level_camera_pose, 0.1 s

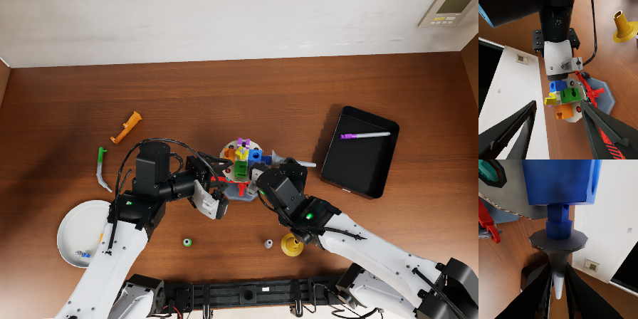R 130 746 282, 11 55 83, 4 -83 55, 19. L -32 682 232, 81 45 36, -20 80 -56, 63. Camera 903, 0 93 37, 100 0 0
R533687321511555583504417555019 L492671308581545536480580444063

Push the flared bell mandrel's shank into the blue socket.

R530687321511555583504417555000 L492671308581545536480580444064
